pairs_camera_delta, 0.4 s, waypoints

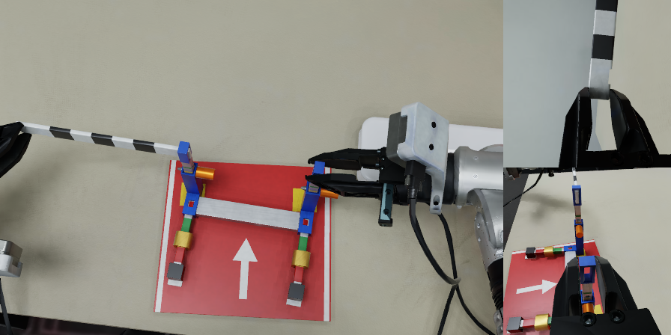R 67 3 582, -95 -6 30, 17 -92 34, 13. L -244 -33 601, 69 -68 25, 1 35 93, 19. Camera 689, 0 -35 -94

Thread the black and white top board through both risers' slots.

R: position x=+0 y=+0 z=+0 rotation rx=-0.1 ry=+0.0 rz=+0.1 grip=-13 | L: position x=+14 y=+1 z=-2 rotation rx=+0.0 ry=+0.3 rz=-0.2 grip=-19
